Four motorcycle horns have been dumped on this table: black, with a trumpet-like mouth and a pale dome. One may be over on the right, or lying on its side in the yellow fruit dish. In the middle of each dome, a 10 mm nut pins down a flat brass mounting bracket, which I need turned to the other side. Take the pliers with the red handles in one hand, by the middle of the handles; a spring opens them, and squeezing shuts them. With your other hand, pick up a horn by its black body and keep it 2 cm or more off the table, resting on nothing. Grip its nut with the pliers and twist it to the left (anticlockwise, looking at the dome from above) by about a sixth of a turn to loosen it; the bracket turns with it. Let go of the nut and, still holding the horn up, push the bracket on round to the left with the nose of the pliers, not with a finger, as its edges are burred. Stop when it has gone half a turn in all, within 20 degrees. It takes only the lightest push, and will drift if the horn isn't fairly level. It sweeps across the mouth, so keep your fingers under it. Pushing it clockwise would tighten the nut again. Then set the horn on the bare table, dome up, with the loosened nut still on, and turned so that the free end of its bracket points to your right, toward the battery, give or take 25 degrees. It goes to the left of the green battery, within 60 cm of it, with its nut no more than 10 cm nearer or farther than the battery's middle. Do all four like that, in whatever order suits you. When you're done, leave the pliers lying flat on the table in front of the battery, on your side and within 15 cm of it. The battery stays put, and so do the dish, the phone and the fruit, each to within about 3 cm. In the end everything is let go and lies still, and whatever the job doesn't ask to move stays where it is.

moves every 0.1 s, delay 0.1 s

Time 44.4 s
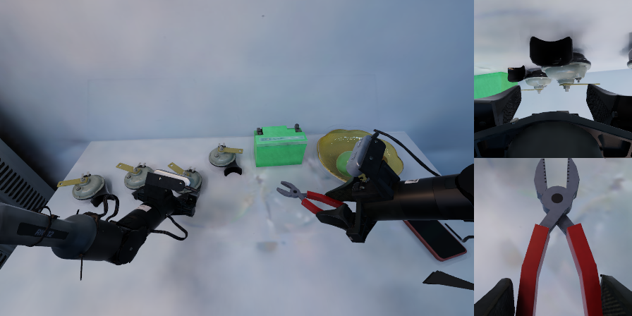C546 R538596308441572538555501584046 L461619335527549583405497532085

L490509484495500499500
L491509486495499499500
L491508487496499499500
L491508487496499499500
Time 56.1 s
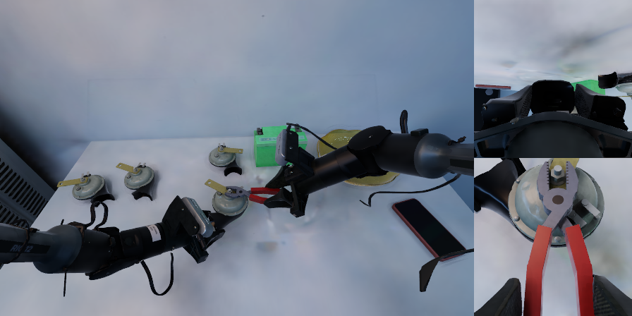C546 R512606322430571510515501599038 L483621311570554547444502583053

R502499504500486500490 L497501500499517499490
R502499502501489500490 L499501499499513499490
R501500498500493500490 L501501497499507499490
R501500497500496500490 L503500496499503499490
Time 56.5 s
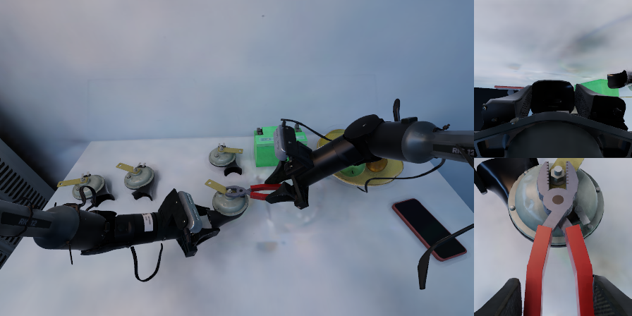C546 R513606324430571502504501600038 L481621313577554535457503590053

R500499497 L503500497
R500499497 L503499498
R500499497 L503499498
R500499497 L503499498
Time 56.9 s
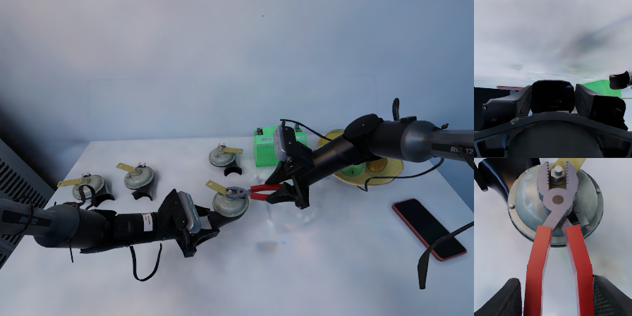C546 R513607324430571501503500600038 L481621313577554534458504591053

R500499497 L502499499
R500499498 L502500499
R499499498
R499499498
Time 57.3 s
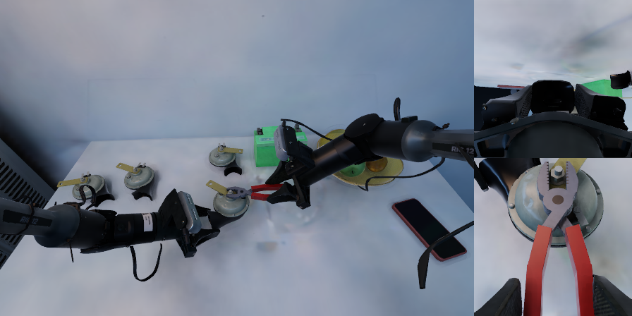C546 R513606324430571501502500600038 L482621312578553533458504591053

hold
hold
R499500499500500500514
R499499499500500500511
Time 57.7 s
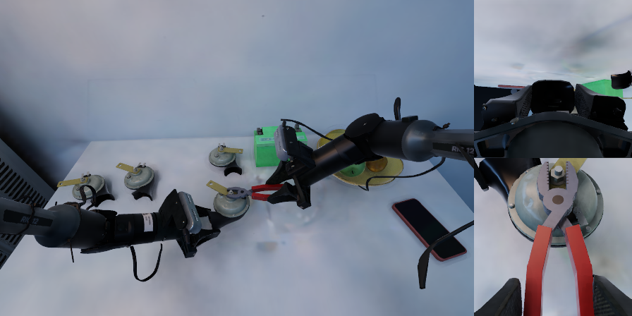C546 R514606324430571501502501600039 L482621312578553533458504591053

R500500500500500500507
R501500501 L497501502
R501500502 L496502502
L496502502
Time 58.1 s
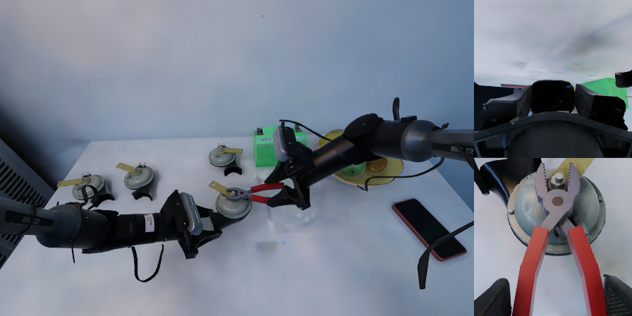C546 R513606323429571500500501600050 L483620312579553532460504592053

R501495501500500502500 L496501502
R501490501500500504500 L497501502
R500483503499505502500 L498501501
R499477505498509500500 L498501501
R499479508497514495500 L498501501
R499486509496516491500 L498501501
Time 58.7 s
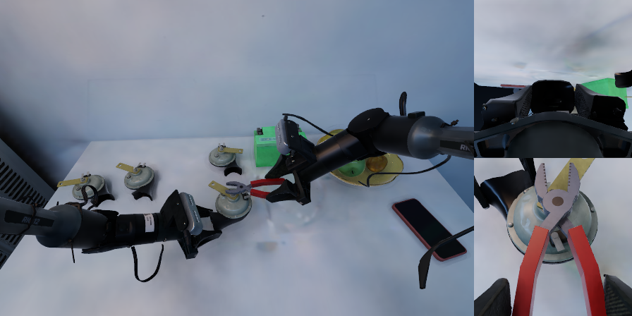C546 R513601324428570502506503600050 L483620312579553532460504591053

R499491510495518488500
R500493511495519486500
R500492512496519486500
R501492513497519486500
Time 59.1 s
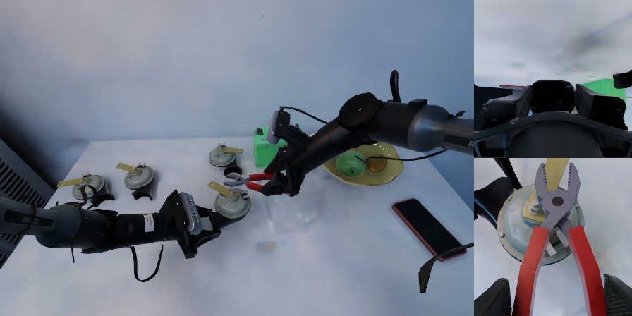C546 R511599326439579508523508597050 L482621312578553533459504591053

R499494514496518486500
R498497513496517485500
R497504509495512486500
R498509506495507488500
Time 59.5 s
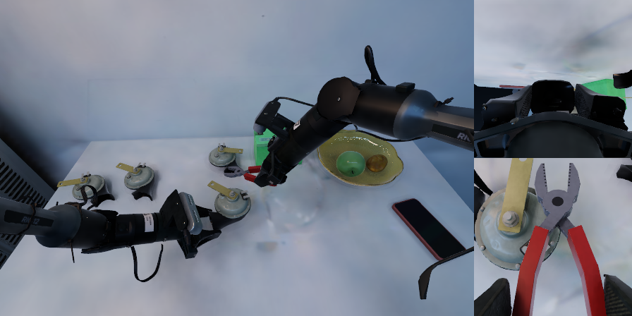C546 R510596329454588514541507591050 L482621312578553533459504591053

R499511504496503490500
R499510504497502492500
R498510505497501492500
R498508505498501493500
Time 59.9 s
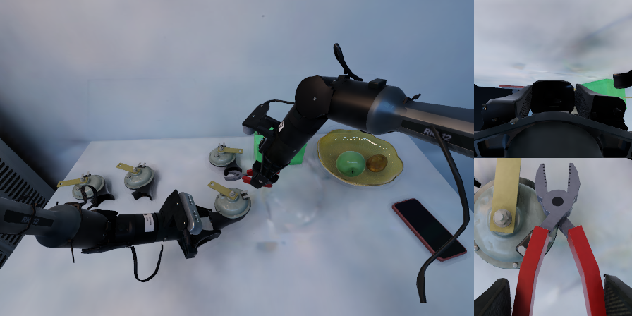C546 R509599330464593510545507589050 L482621312578553533459504591053

R499506504499501495500
R501504503
R502502503
R502502504
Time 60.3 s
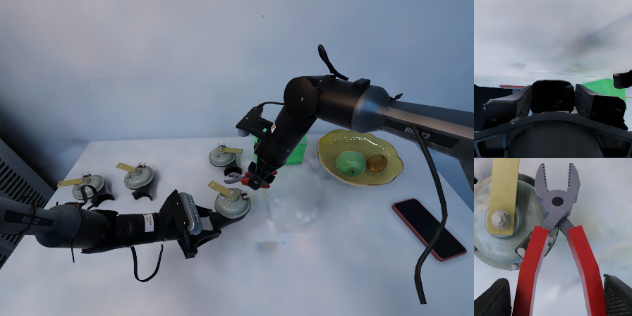C546 R508600330468595508545507589050 L482621312578553533459504591053

R502502504
R502501504
R501501503
R501501503
R500500502
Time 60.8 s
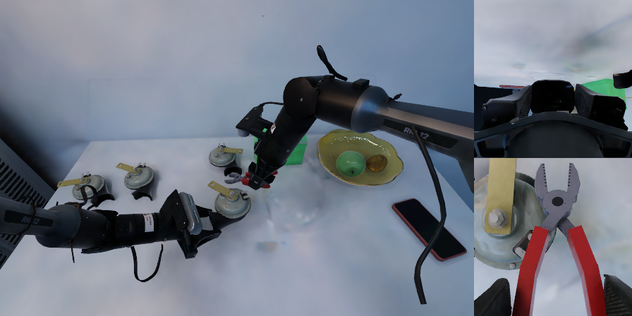C546 R508601330469595508545507589050 L482621312578553533459504591053

hold
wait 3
R495499501500499501494
R491499501501497502494
R486499498500497501495
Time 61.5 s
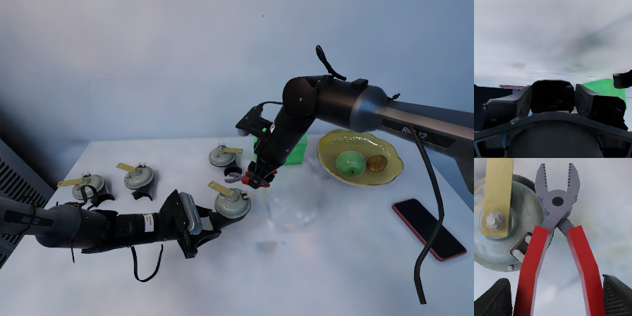C546 R508601331469595509545506589048 L482621312578553533459504591053

R483498494500497501500
R480498489
R481499486
R483499486 L499500500
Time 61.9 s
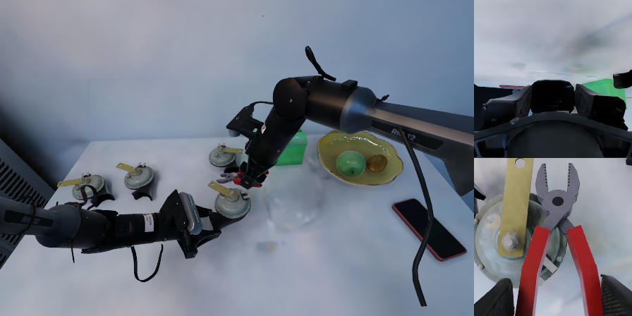C546 R502600330468594509543506590047 L482621312578553533459504591053

R484499486 L498500501
R485499486500499500500 L497500502500499500490
R486498486500498500500 L496500503500498500490
R488498487500497500500 L494500504500497500490
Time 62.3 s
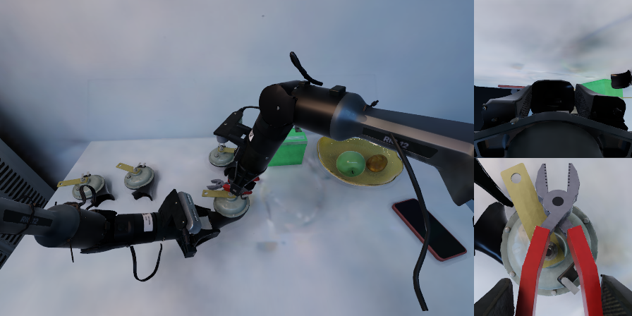C546 R497600325468594508542507590047 L481621312578553533458504591053

R489497488500496500500 L491500506500496500490
R492497490500495500500 L489500507500495500490
R495498491500495500500 L487500508500495500490
R497499491499494499500 L488500508500495500490
